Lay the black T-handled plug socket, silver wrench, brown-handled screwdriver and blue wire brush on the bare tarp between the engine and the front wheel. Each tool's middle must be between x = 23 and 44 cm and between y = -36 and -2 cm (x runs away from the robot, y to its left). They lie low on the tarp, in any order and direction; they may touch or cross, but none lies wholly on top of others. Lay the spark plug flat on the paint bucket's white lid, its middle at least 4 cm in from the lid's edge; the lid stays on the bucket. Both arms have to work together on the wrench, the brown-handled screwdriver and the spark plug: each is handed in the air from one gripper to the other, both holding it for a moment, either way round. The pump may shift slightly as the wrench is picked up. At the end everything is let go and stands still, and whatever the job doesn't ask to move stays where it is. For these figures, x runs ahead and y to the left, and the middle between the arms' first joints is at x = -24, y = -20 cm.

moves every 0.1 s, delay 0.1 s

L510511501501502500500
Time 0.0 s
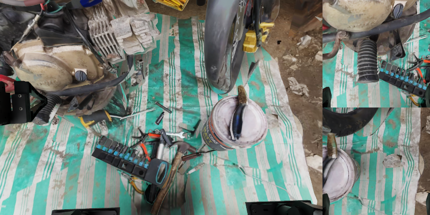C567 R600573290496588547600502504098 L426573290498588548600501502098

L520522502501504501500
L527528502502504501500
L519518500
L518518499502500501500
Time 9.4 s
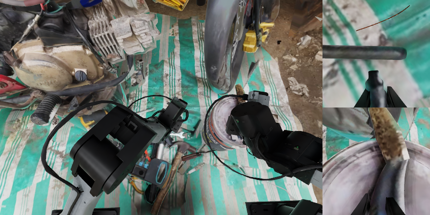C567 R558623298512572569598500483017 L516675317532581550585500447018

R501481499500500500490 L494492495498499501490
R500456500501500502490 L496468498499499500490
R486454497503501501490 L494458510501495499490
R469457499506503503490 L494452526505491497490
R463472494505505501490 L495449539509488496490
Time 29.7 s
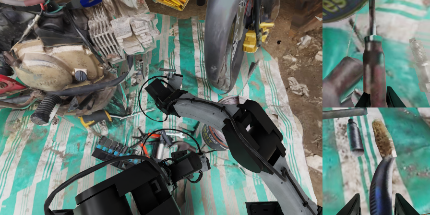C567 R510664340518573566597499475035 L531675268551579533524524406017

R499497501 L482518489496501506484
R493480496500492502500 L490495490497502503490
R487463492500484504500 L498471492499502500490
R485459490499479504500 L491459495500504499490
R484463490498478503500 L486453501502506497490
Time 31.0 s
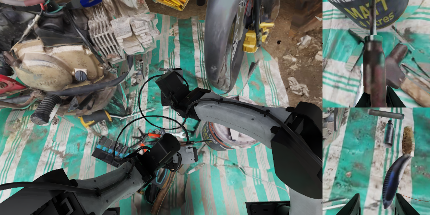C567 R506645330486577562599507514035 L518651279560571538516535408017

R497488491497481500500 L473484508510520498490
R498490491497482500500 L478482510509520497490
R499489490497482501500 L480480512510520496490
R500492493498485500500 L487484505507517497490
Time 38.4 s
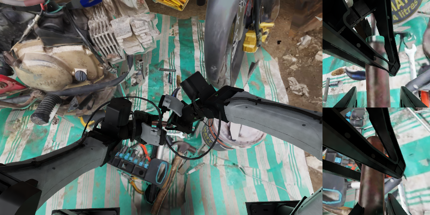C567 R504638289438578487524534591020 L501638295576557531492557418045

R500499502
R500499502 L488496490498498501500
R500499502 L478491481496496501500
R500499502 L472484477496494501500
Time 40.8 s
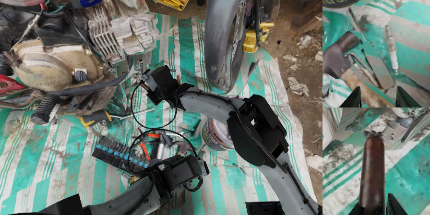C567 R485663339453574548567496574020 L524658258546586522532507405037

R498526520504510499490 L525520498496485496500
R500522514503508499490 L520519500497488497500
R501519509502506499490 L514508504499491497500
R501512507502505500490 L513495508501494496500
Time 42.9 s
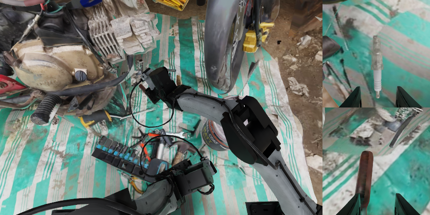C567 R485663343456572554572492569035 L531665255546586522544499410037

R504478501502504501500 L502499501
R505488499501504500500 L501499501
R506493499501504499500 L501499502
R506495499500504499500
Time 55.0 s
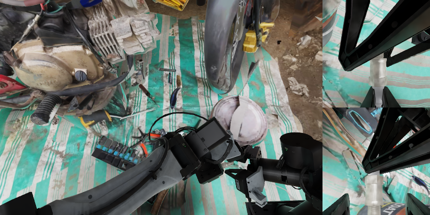C567 R549630257428567518474450582046 L542628256562576481522460411010

R500500500500501500464
R500499501501501500482
R500498501501501500485
R500498501501501500485
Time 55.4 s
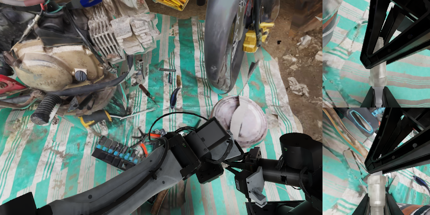C567 R549631256428567518474450583016 L542628256562576482522461411010

R500498501501501500485
R500498501
R500498501
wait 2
L500499500499500500528
L500499500499500500528
L500500500500500500519
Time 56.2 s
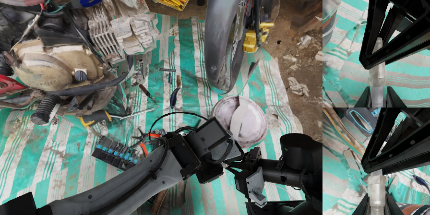C567 R549631256428567518474450583016 L542628256562576481521460411027

L498502501
L498503502
L498503502
L487493507
L477484513502499502500
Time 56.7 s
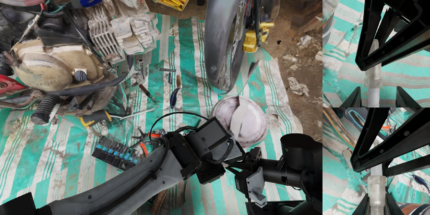C567 R549630256428567519475450583016 L543627255563575480520459411037

L470474517504499502500
L476474520506499500500
R506488508497501500490 L478495521506502504500
R513477515494502500490 L475518521505504510500
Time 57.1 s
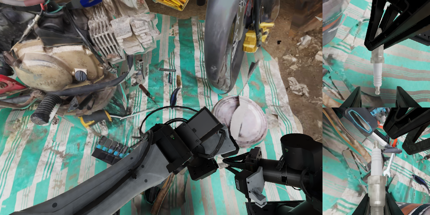C567 R550631256429568518475451583016 L536620259561577481521461410037

R515464524494503501490 L470533524504505514500
R508464522498500504490 L475534522504504513500
R509467523497499504490 L473535524506505514500
R514469525493500503490 L471534525507507515500
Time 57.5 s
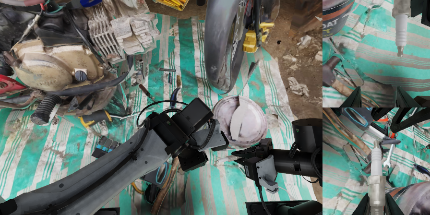C567 R555623261432571515479461590016 L529626263554582480520465409037

R517466531493501503490 L467536529507508516500
R513471527497500504490 L471532524507506514500
R513476529497500504490 L472531523507507514500
R516479532495500504490 L473530523507508515500
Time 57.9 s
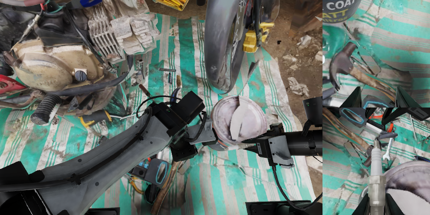C567 R561616268433574508482474595016 L523633270544588481516472405037

R519480538493501504490 L470533527507508517500
R515483532496501504490 L473530522506507516500
R515486532496501505490 L475528521506507516500
R517488534493502505490 L476527522506507516500
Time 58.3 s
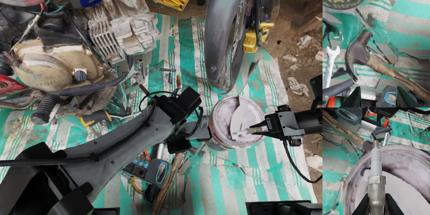C567 R567612278432574501485485598016 L519639276533593483511479403037

R521490541491503505490 L475529524506507517500
R516492533494502504490 L476526519504506516500
R507508521497502503490 L477527520505507517500
R500523511498502503490 L477528523506508518500
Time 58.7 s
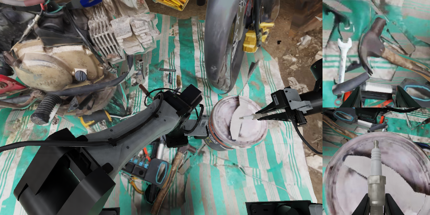C567 R573611288431572495488496599016 L516645281522597486505485401037

R498529506496503503490 L477528523506507518500
R498528497493502502490 L475532525506509521505
R500522496494502501490 L475534529507510524505
R498516496496501501490 L482541527509510521500
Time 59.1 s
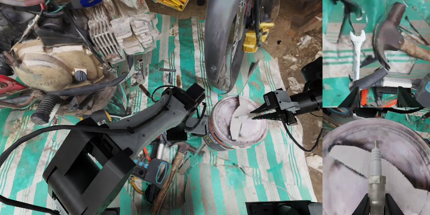C567 R573619290431572496489495599016 L515651288509599491498491400040

R495514495496499501490 L487547522510510518500
R495511494496499501490 L487537513507507514500
R496508495496500501514 L487524506504505511500
R498506496496501501512 L487512504503502508500
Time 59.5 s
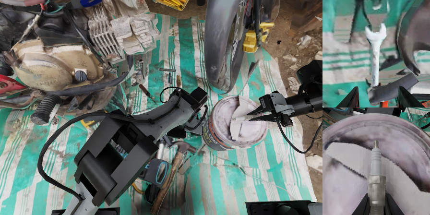C567 R572621290431572495487495599016 L514661294497600498490498401041

R499505496496501501509 L488509504502501507500
R499505496496501501500 L488509502501500507500
R499504496496501501500 L488509502501500506500
R499504497496501501500 L488510501500500506500
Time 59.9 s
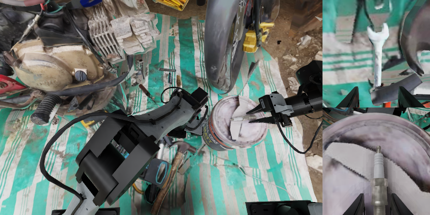C567 R572622290431572495487495599027 L514662295496600500489500401041

R499504497497501501500 L489510499499500506500
R499504497 L490510498499500505500
R499504496497500501500 L490511498499500505500
R499503496497500501500 L489511498499500505500
R506491499497501501500 L489511498499500506500
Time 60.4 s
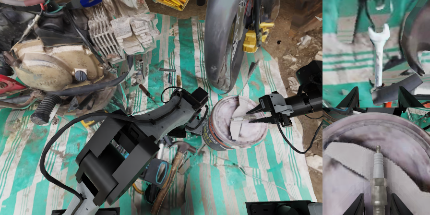C567 R572622290431572495487494599027 L514661295497600500489500401041

R511481501 L489511498499500506500
R514476507501501501500 L489511498499500505500
R515477510503501500500 L489511498499500505500
R512480506 L489511498499500506500
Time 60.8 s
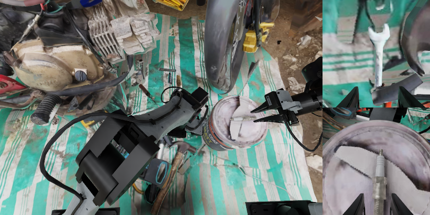C567 R574616289431572494488497599027 L514661295497600500489500401041

R510483505501501500500 L489511497499500506500
R509486505 L489511498499500505500
R509488504 L489511498499500505500
R508490504 L489511498499500506500
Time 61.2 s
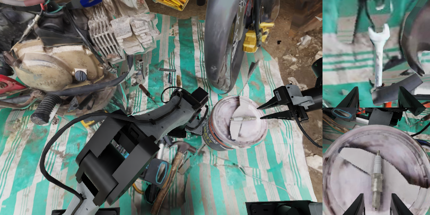C567 R576611290431572494488497599027 L514661295497600500489500401041

R507494504 L489511497499500506500
R506496504 L489511498499500505500
R503499501 L489511498499500505500
R501501500499500501500 L489511498499500506500
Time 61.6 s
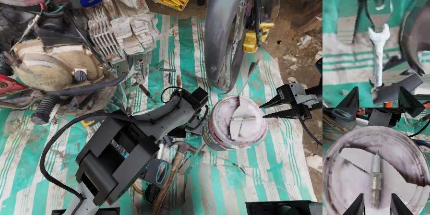C567 R576610290431572494488496599027 L514661295497600500489500401041

R499503498498499501500 L489511497499500506500
R498504498 L489511498499500505500
R499504498 L489511498499500505500
R500504498 L489511498499500506500
R500504498 L489511498499500506500
R500504498 L489511498499500505500
R500504498 L489511498499500505500
R500504498 L489511497499500506500
R500504498 L489511497499500506500
R500504498 L489511498499500505500
R500503498 L489511498499500505500
L489511498499500506500
L489511498499500506500
L489511498499500505500
L489511498499500505500
L489511498499500506500
L489511497499500506500
L489511498499500505500
L489511498499500505500
L489511498499500506500
L489511498499500506500
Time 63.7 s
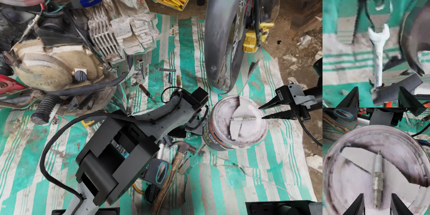C567 R576611290430571493488497599027 L514662295496600500488500401041

L489511498499500505500
L489511498499500505500
L489511498499500506500
L489511498499500506500
L489511498499500505500
L489511498499500505500
L481523496497500509500
L473535493495500513500
L476546495496500512500
L481550499498500510500
L485544501500500508500
L484538499499500508500
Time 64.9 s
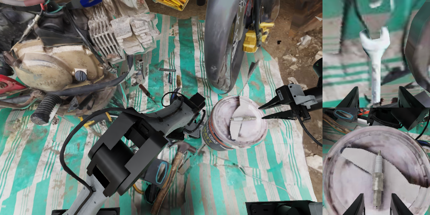C567 R576611290430571493488498599027 L513672294493600497488496401041

L486532497498499506500
L488529495498499505500
L488526496498499505500
L486528494497499506500
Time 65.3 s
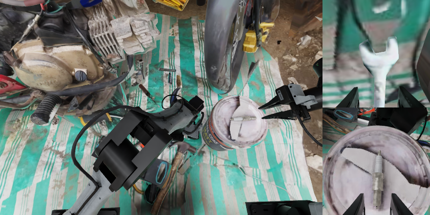C567 R576611290430571493488498599027 L513677294493600498488497401041

L484527493497499506460
L483527492496499507460
L479527487494499508477
L480527487494499508477
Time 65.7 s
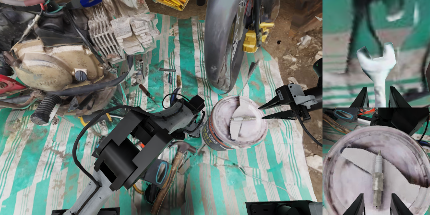C567 R576611290430571493488498599027 L515677296495600500488500401023

L480527487494499508477
L482512490496499506490
L485498493498499504490
L487485495499499503490
L481498501497498505490
L475512508495498507490
L475519511495498507490
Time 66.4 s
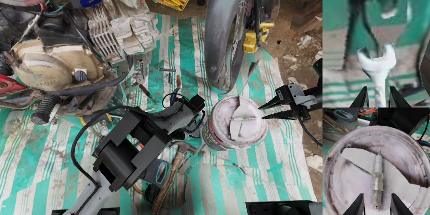C567 R576611290430571493488498599027 L514676296494600499488498401023

L479507514498498505490
L482491510499499505490
L490474513502500502490
L493473514503500501490
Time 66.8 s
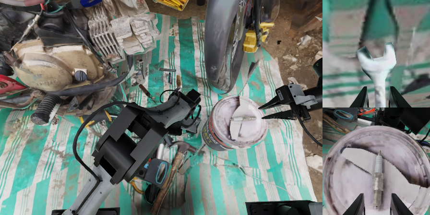C567 R576611290430571493488498599027 L512676300493600496489495401023

R492499499500505498500 L493464516504494500490
R483498498501510497500 L493456518504489500490
R477493497501516496500 L494450520505485499490
R483487496500514497500 L494462517505487499490
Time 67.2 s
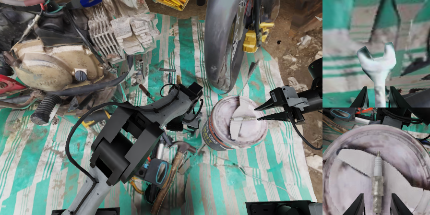C567 R573613289431572496491497600027 L512667302493600497492496400023

R480491497497518496500 L492474514504482499490
R475498499496522495500 L489485511502477500490
R469500496494526494500 L487488510501472501490
R469499495493530494500 L488487512501470500490
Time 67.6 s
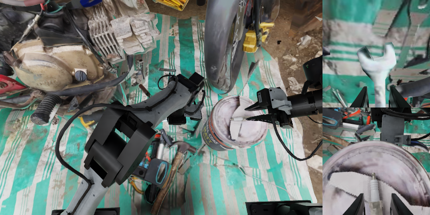C567 R563612289434575508504493600027 L513659306497600499507499400023

R471500497492533493500 L485502508498469502490
R473503498492535493500 L483517503495468505490
R476504501494536494500 L483517503495468505490
R478505503496537495500 L484515503496468505490
